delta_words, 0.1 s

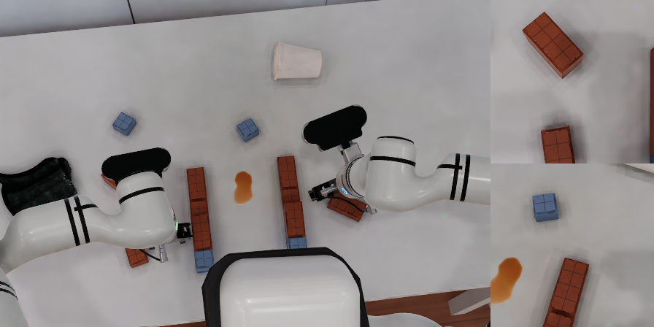R 150 1089 367, -9 97 24, 91 -1 41, 46. L -133 1093 273, -3 99 11, 98 1 19, 46. Camera 1162, 0 94 35, 100 0 0

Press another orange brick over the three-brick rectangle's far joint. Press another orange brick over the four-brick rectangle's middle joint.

R right 20 down 5 near 10 tipnear 1 ccw 7 open 1 L left 17 down 6 near 5 tipaway 1 ccw 2 open 1
